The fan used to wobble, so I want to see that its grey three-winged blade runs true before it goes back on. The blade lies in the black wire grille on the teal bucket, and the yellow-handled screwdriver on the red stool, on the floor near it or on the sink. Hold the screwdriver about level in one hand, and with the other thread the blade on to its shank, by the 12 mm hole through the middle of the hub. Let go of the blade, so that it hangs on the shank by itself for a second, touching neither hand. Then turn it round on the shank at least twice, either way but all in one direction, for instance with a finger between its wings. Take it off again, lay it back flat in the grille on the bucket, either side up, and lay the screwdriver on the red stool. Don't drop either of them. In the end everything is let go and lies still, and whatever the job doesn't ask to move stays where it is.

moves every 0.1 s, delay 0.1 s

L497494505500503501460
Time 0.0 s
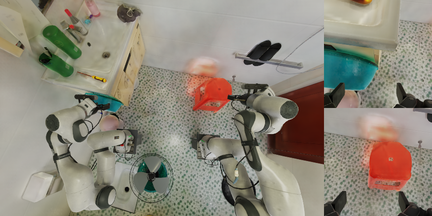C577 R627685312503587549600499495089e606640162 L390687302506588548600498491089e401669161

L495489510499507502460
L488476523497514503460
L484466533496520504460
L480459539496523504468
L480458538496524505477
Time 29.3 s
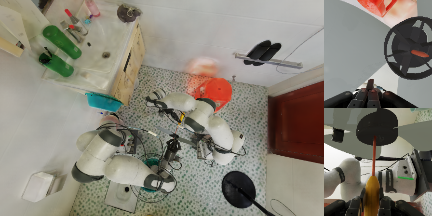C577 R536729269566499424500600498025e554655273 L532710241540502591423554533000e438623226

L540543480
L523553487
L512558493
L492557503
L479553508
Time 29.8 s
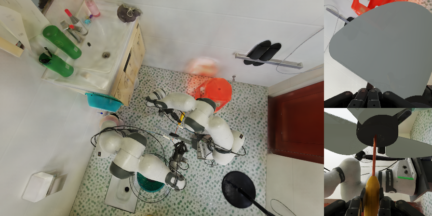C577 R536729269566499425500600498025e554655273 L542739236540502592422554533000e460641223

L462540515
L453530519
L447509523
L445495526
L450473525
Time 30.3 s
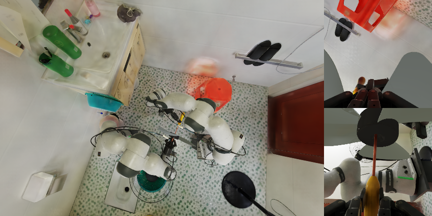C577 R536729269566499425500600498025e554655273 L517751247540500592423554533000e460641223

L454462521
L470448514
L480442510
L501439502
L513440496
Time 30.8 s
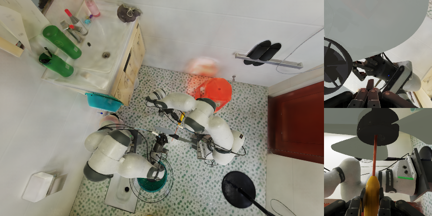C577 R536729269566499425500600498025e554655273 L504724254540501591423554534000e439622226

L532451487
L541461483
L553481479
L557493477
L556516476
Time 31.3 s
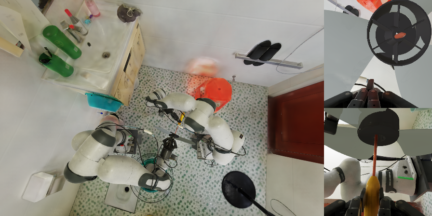C577 R536729269566499425500600498025e554655273 L526707244541502591423554533000e433620227

L552528477
L539543481
L529550485
L510557494
L498559499
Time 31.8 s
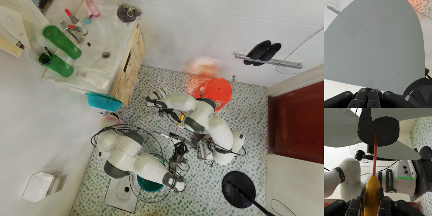C577 R536729269566499424500600498025e554655273 L543731236540502592422554533000e458637225

L479553508
L468546513
L456528519
L451516521
L454499520
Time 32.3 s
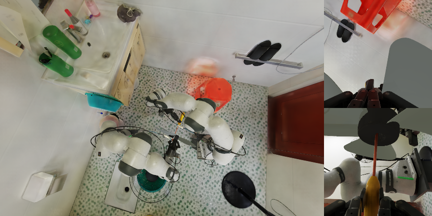C577 R536729269566499424500600498025e554655273 L525752243540501592422554533000e464645223

L458491519
L467483516
L472481513
L481482509
L486484507
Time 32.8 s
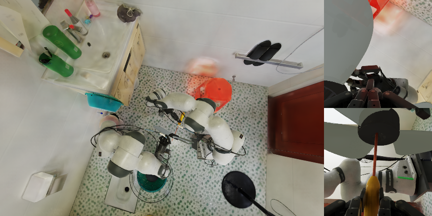C577 R536729269566499424500600498025e554655273 L508744251540501592423554533000e457636225

L492489505
L495492503
L498497501
hold
hold
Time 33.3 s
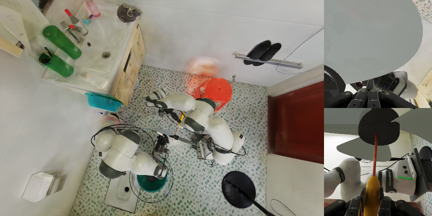C577 R536729269566499424500600498025e554655273 L506741252540501592423554533000e452631226

hold
L494499489500501500540
L489497478500501500540
L484494464500500500540
L483493460500500500540
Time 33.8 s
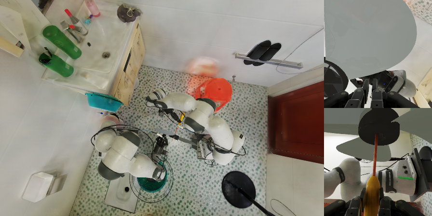C577 R536729269566499424500600498025e554655273 L502740244541502591423554534019e451631223

L496490463500499500540
L508486468501499500540
L527481475500499500540
L537478479500500500540
L533481485501500500535
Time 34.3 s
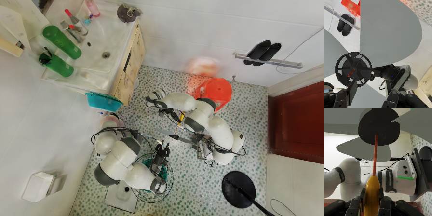C577 R536729269566499424500600498025e554655273 L509732228541502591423554534062e450632218

L523487490501499500526
L510496495501500500518
L503499497500501500509
hold
hold
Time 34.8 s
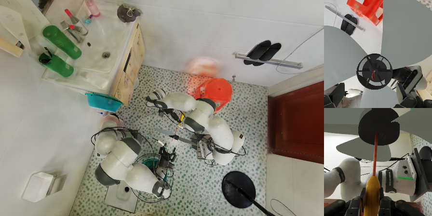C577 R536729269566499424500600498025e554655273 L515729226541502591423554533089e451632218

hold
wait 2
L502501503502500504500
L503501505504499508500
L505503509507499514500
L506505511509499518500
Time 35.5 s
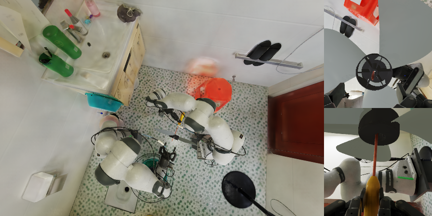C577 R536729269566499424500600498025e554655273 L515729227540501592417542536089e451632219

L506505513510498519500
L506504513510498519500
L507502511507499514500
L507502511504500509500
L506501513502500504500
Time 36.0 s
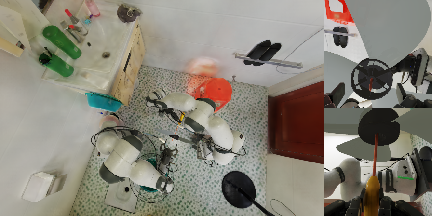C577 R536729269566499424500600498025e554655273 L518731234538499593408511538089e453633221

L505500513
L505500512
L505500511
L505500511
L504500509
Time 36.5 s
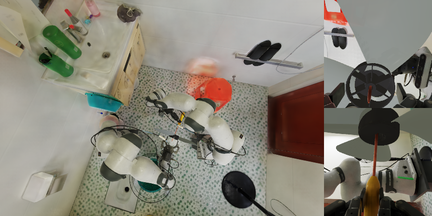C577 R536729269566499424500600498025e554655273 L521731240538498593408511538089e453633223

L502500505
hold
hold
hold
hold
L500499500500500500481
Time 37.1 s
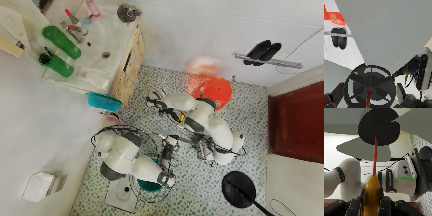C577 R536729269566499424500600498025e554655273 L521731241538499592408511538089e453632224

L500500500500500500481
L500500500500500500484
L500500500500500500487
L498500495500501500487
L496499491500502500487
L492499483500503500490
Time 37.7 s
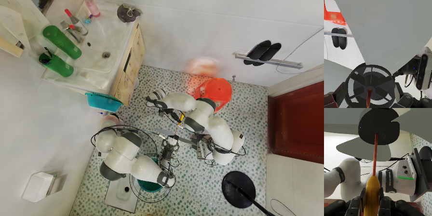C577 R536729269566499424500600498025e554655273 L521731240539499592409510539082e453633223

L489498478
L486498472
L485499468501500499490
L481501459500500500490
L476502452498500501490
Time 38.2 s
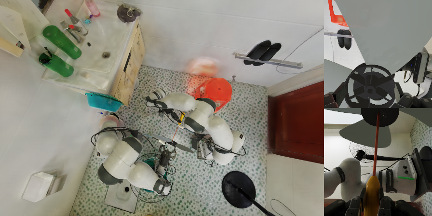C577 R536729269566498425500600498026e555653273 L514732225542499591410510542082e451632218

R506502505503502501490 L474506450490501506490
R513503509506504502490 L474512454483502511490
R530505520512509504490 L475514460478502513490
R541507527516512505490 L475513461479502513490
R548508532518515505490 L474515459479503514490
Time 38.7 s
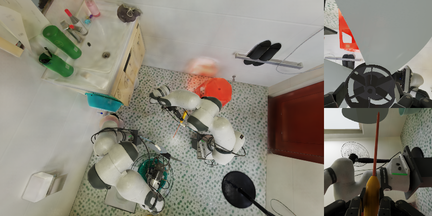C577 R546731277556514419496599515025e563645273 L501738199543534584410507543082e444628216

R548509532518515505490 L474517458479503514490
R547511532519514506490 L475515460479502513490
R547510532519514506490 L474515459479502513490
R548509532519515505490 L473516458479503514490
R547510533518515505490 L474515458479503514490
